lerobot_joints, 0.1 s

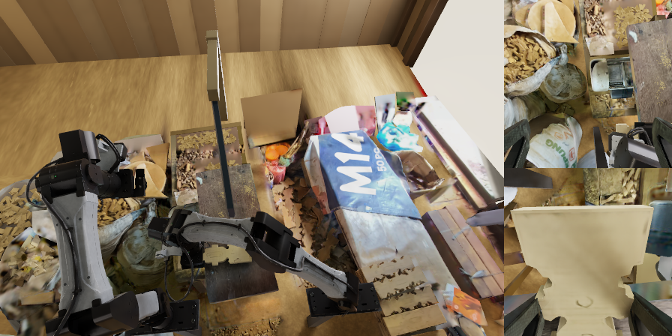R joints 69 140 121 -72 0 -20, 167 168 17, -1 -2 -100, 100 -1 -1, 65. L joints 12 76 97 -83 5 10, 274 312 303, 48 1 -88, 0 -100 -1, 98. Camera -127 2 916, 57 -4 -82, -9 -100 -2
{"right_j1.pos": 69.4, "right_j2.pos": 140.0, "right_j3.pos": 120.7, "right_j4.pos": -71.8, "right_j5.pos": 0.2, "right_j6.pos": -20.3, "right_grip.pos": 67, "left_j1.pos": 12.1, "left_j2.pos": 75.9, "left_j3.pos": 97.4, "left_j4.pos": -83.1, "left_j5.pos": 5.1, "left_j6.pos": 10.5, "left_grip.pos": 100}

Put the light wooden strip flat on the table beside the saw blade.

{"right_j1.pos": 69.4, "right_j2.pos": 139.7, "right_j3.pos": 120.5, "right_j4.pos": -71.5, "right_j5.pos": 0.1, "right_j6.pos": -20.3, "right_grip.pos": 52, "left_j1.pos": 12.1, "left_j2.pos": 75.9, "left_j3.pos": 97.4, "left_j4.pos": -83.1, "left_j5.pos": 5.1, "left_j6.pos": 10.5, "left_grip.pos": 100}
